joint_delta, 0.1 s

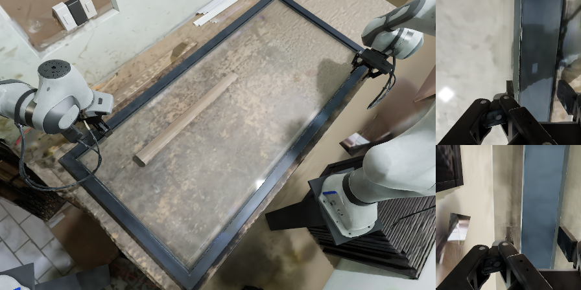R joints -22 30 -13 -121 13 149 15, 467 -905 21, -1 0 -100, 85 53 -1, 53. L joints -36 30 -1 -120 1 149 21, 460 217 20, -1 1 -100, 85 53 0, 53. Camera 3 1 868, 32 -20 -93, -29 -95 10

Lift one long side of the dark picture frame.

R498503503503502501498499 L500505500501500505500501
